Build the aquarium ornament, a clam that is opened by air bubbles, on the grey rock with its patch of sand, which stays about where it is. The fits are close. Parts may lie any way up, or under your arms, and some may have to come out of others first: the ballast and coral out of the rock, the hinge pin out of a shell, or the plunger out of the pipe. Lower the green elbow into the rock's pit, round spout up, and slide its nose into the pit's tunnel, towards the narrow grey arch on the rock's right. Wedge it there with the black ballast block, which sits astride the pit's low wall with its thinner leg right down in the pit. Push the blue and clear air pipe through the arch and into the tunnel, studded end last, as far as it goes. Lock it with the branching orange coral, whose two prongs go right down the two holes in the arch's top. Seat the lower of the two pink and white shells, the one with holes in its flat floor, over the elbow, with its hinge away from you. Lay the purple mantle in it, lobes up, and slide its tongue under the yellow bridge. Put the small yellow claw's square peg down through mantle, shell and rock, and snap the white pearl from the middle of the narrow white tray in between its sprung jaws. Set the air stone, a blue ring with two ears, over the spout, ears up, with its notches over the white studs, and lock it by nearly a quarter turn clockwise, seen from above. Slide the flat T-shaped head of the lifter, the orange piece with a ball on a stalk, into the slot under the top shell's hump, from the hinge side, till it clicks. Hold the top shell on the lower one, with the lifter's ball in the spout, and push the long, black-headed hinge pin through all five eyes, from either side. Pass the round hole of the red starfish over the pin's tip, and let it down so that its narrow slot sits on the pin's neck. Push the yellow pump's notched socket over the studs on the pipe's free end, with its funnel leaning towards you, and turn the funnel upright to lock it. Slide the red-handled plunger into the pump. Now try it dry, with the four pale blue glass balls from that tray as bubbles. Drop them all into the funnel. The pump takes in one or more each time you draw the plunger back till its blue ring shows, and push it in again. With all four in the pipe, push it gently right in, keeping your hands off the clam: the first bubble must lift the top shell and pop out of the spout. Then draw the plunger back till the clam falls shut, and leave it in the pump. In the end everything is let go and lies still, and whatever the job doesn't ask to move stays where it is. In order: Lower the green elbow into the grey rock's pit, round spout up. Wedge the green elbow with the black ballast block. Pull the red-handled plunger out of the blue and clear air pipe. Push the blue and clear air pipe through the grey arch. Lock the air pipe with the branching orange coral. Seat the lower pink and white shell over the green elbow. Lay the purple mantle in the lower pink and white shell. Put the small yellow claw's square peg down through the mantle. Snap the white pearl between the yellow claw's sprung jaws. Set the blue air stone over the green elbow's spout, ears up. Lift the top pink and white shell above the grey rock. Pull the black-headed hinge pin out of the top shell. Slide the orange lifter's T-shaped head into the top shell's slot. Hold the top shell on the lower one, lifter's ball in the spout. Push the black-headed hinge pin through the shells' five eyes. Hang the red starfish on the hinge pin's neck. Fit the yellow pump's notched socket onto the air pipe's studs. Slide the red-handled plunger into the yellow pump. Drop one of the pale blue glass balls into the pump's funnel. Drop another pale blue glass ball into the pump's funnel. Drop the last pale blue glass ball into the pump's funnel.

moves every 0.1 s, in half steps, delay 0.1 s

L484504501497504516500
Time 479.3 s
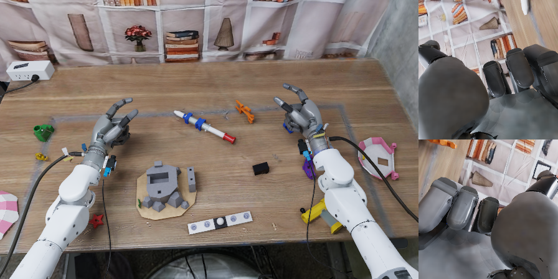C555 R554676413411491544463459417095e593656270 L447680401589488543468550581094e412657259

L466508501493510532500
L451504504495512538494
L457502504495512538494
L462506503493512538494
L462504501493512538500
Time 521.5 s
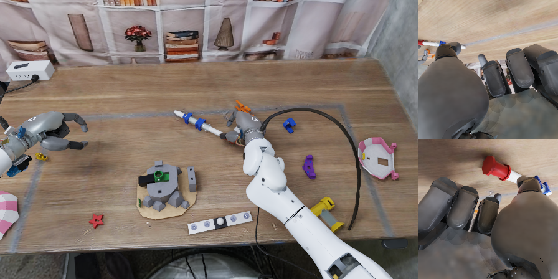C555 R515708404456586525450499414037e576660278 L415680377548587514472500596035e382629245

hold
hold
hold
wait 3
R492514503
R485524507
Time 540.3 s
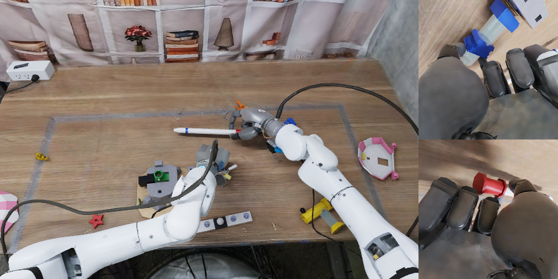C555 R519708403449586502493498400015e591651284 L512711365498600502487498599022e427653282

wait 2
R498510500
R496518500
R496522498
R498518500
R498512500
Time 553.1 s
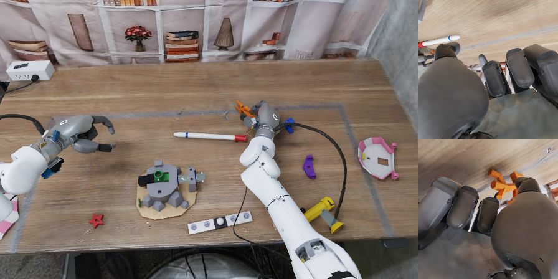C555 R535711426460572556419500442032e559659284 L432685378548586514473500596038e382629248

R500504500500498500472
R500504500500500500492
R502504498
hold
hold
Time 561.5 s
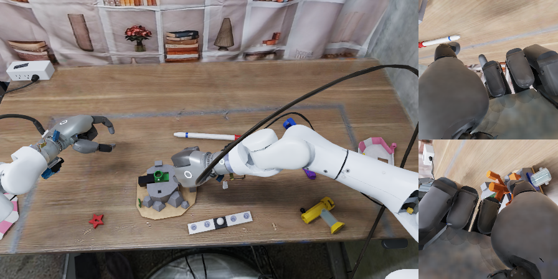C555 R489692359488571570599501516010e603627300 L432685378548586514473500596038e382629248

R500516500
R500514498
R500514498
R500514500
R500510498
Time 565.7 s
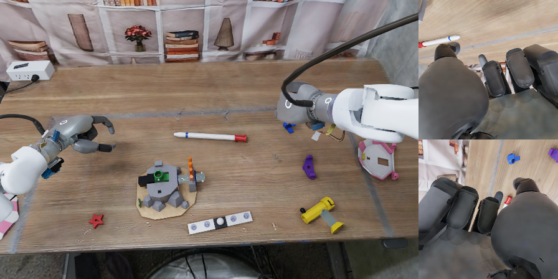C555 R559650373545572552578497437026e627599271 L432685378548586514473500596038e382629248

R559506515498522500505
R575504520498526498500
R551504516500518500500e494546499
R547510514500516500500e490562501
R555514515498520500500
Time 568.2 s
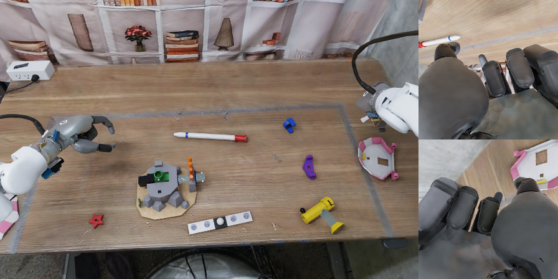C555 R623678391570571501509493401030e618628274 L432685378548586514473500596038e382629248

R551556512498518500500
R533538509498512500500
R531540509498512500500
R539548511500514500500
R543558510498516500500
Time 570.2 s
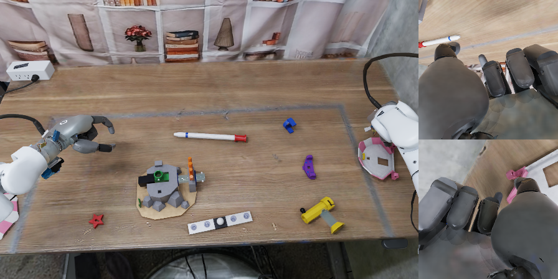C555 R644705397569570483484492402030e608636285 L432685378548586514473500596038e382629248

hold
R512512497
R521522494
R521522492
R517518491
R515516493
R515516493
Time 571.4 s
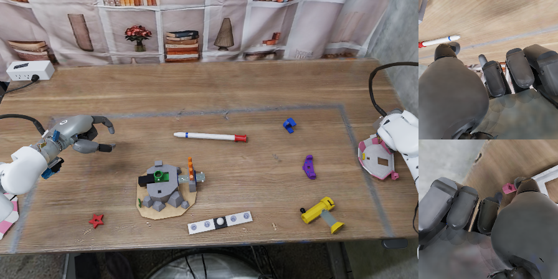C555 R651712395569570483484492402030e608636285 L432685378548586514473500596038e382629248

R502504498500502500469
R498502498498500500469
R498502500500500500495
R498502500500500500495
R500502500500500500495
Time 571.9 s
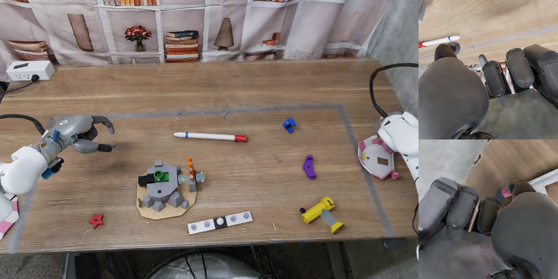C555 R651713395569570482483492402008e608636285 L432685378548586514473500596038e382628248

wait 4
R488480497500496500495 L470492497
R478460496500494500495 L442484495
R482456500500494500495 L434484498
R466456501502490500495 L440486497
R448456494502486500495 L440486493
R440458493502482500495 L434486494e499498490
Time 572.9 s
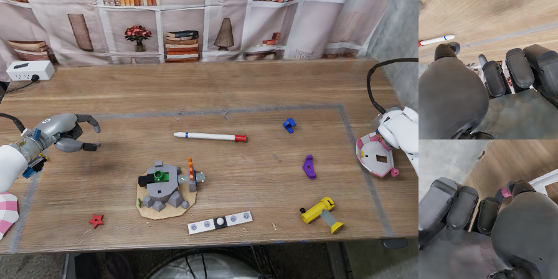C555 R645705394570570486489491401008e611635281 L421682377549586514473500596038e380624247

R438462493502482500495 L458490498e505510490
R436464493500482500495 L484494503
R432466492500480500495 L498496502
R454472496502486500495
R452474494502486500495
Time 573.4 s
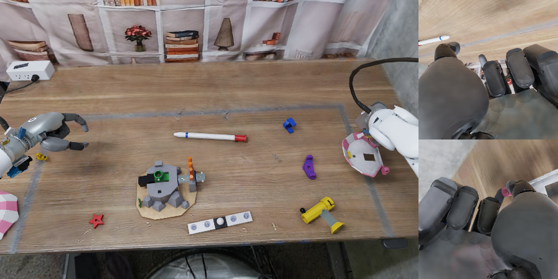C555 R628697391571571498506491401008e615633274 L415680377548586514473500596038e380625246

R443472491500484500495 Le506516497
R430470492502480500495 Le506518495
R452476496502486500495
R450478494500486500495e513484493
R441474491500484500495e513482493
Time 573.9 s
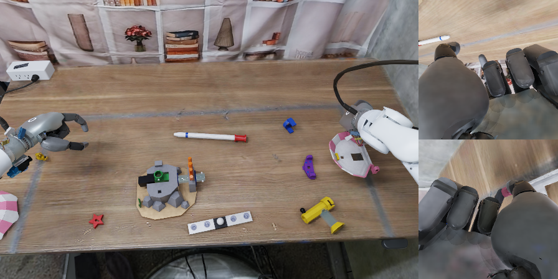C555 R616693389570571506518491402008e617632271 L415680376548586514473500596038e381626245

R428472492502480500495
R449482492502486500495
R451482492502486500495
R441478491500482500495
R428474492500480500495 Le506512497
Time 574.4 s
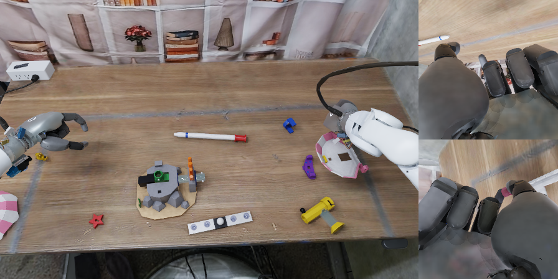C555 R600689386568571517533491406008e619630270 L415680377548586514473500596038e381627245

R452478496502486498495 Le506512497
R448480496502486500495
R439480491500482500495
R425478490500478500495
R448480496502486500495
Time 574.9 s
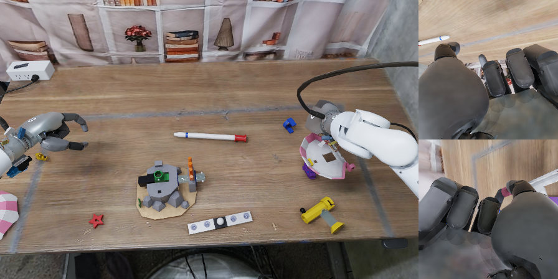C555 R587685384565571525545491411008e619629271 L415680376548586514473500596038e382628245

R448482496502486500495
R438482493500482500495
R423480489500478502495
R446482493502486500495
R446484493502486500495
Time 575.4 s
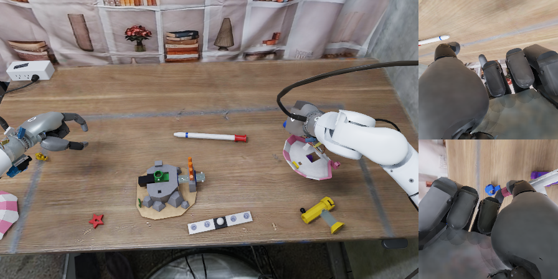C555 R572682382561572535557491418008e618630274 L415680377548586514473500596039e382628245

R436484493502482500495
R424482492502478500495
R446486493500486500495
R446486493500486500495
R436484493502482500495
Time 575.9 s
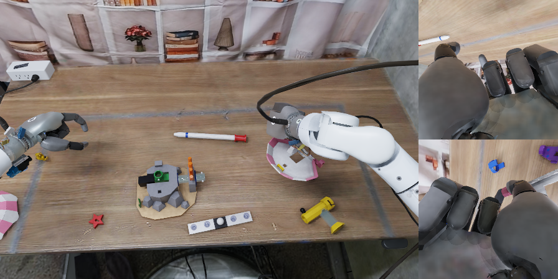C555 R558679380556571542567491427008e615631277 L415680377548586514473500596039e382628245

R423484489502478502495
R446488493502486502495
R448488494500486500495
R437488491500482500495
R423486489502478500495
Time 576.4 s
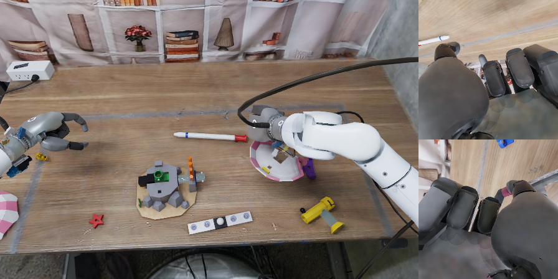C555 R543677378549572550577491437008e611633282 L415680377548586514473500596039e382628245

R446490493502484500495
R446492493502486500495
R438492493500484500495
R425492490500478502495e475500534
R450492496500486500495
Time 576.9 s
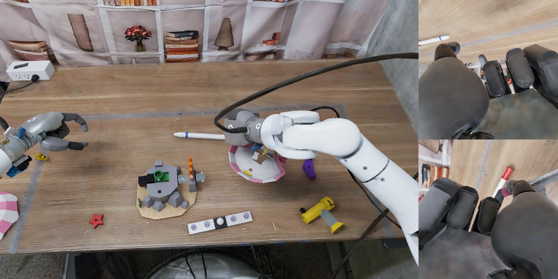C555 R527676375540572557586492450008e606636289 L415680377548586514473500596039e382628245

R452494496502486500495
R439494491502482500495
R427494488500480500495
R450494494500486500495
R452496496500486500495
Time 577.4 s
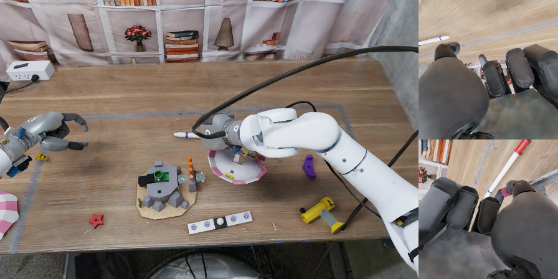C555 R512675372530572562593492464008e599636295 L415680377548586514473500596039e382628245

R440498495500484500495
R425498490500480500495
R450498494502486500495
R452498494502486500495
R440500493500482500495
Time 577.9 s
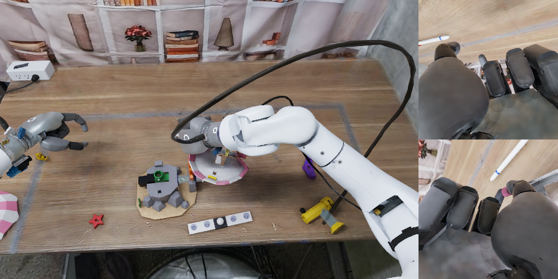C555 R498675370522572566597492476008e592637301 L415680377548586514473500596039e382628245

R427500490500478500495
R452500496500486500495
R452502496500488500495
R440504495502484500495
R427504488500480500495
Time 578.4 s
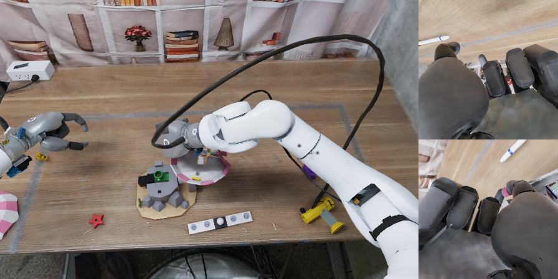C555 R481676368510572569600493493008e582636307 L415680377548586514473500596039e382628245

R453504492500486500495
R454504496500486500495
R442508495500484500495
R427508488500480500495
R454506494500486500495
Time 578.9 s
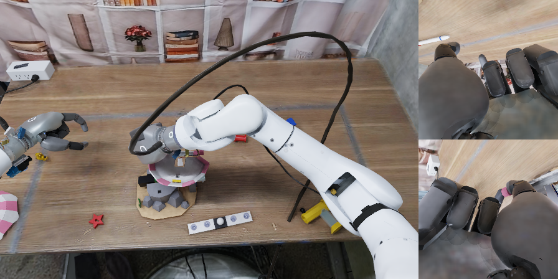C555 R467678366500572569600493507008e573635311 L415680377548586514473500596039e382628245

R458516496500488500495
R450526498500486498495
R445528489500484500495
R468516495500492500495
R486522501
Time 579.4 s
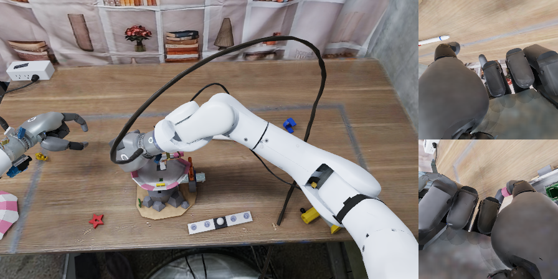C555 R454683363492572569598493519008e565633314 L415680377548586514473500596039e382628245

R488526501500498500495
R492530499e500498502
R494526497500498500495
R496518502
R498514504
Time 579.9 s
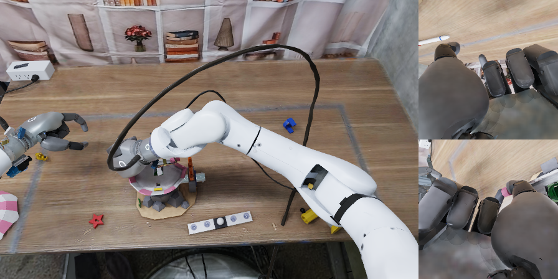C555 R452690363491572569597493521008e563633314 L415680377548586514473500596039e382628245

R496512504500498502495
R494512499
R496512500
R496510502
R496506500
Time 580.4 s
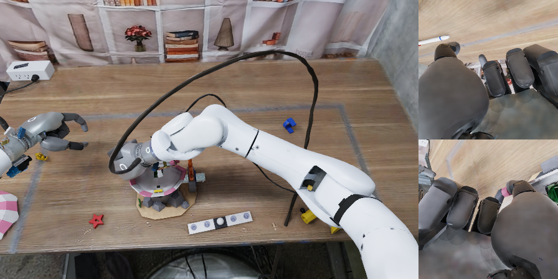C555 R451693363490572569597493522008e563633314 L415680377548586514473500596039e382628245

hold
hold
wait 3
R500500502500498502495
R500504502
R504506504
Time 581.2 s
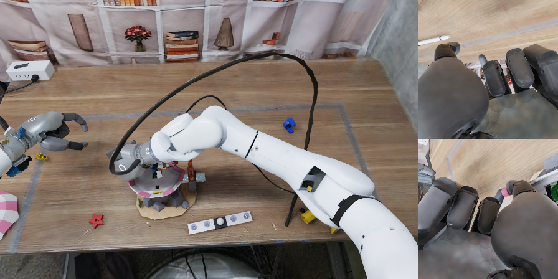C555 R450693363488572568597494523008e563633314 L415680377548586514473500596039e382628245

R502504502
hold
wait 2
R502506502500498502495
R502512502
R502518500
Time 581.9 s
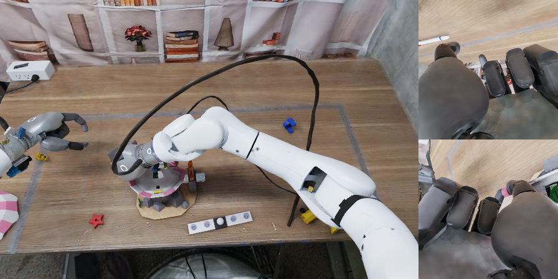C555 R451695364487572568597495524008e563634314 L415680377548586514473500596039e382628245

R500518496
R500514496
R500514496
R500520496
R503518494
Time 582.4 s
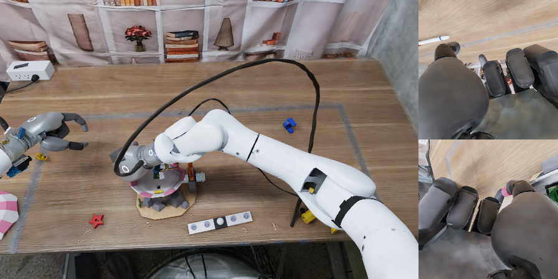C555 R450697364487572569597495524008e564634313 L415680377548586514473500596039e382628245

R503518494
R503520492
R503518492
R503514492
R503510494
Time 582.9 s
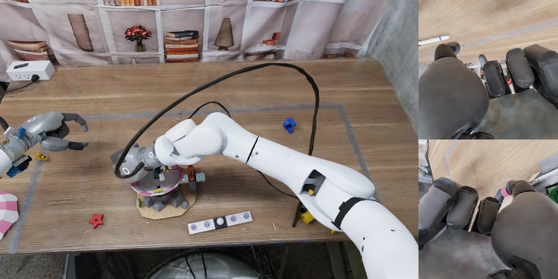C555 R450699364486571569597496524008e563635313 L415680377548586514473500596039e382628245

R503510494
R503508494
R502506496
hold
hold
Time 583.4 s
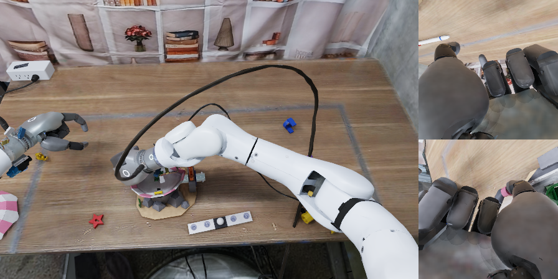C555 R450700363487572568597495524008e563635313 L415680377548586514473500596039e382628245

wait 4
R502496502
R500492500
R500492500
R500494500
R500496500
hold
hold
hold
R498494502506500504495
R498488502513500507495
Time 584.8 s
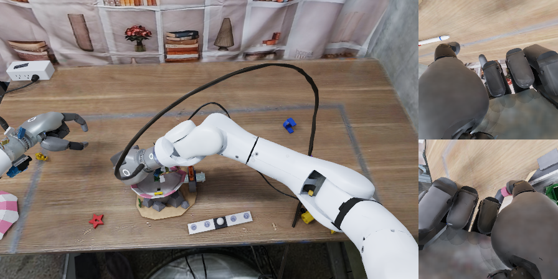C555 R451699363487572568597495524007e564635313 L415680377548586514473500596039e382628245

R498488498517500508495
R498490496517500508495
R498494496510500505495
R498498496
hold
